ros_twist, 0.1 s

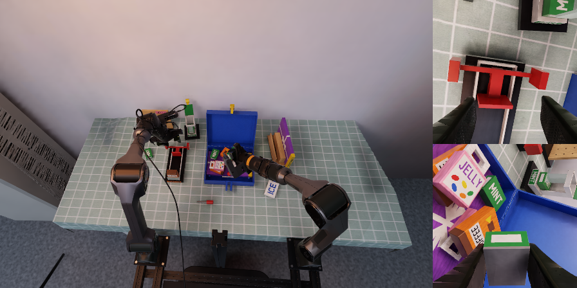R 360 -19 131, 59 52 -62, 47 40 79, 32. L 434 248 112, 17 -24 -96, 16 -95 26, 51. Camera -126 20 1053, 50 3 -86, 2 -100 -2

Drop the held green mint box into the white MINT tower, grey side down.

right_twist: {linear: {x: 0.018, y: 0.024, z: 0.034}, angular: {x: 0.69, y: 0.20, z: 0.01}}
right_gripper: {position: 0.026}
left_twist: {linear: {x: -0.024, y: -0.091, z: 0.030}, angular: {x: -0.58, y: 0.21, z: 0.30}}
left_gripper: {position: 0.052}
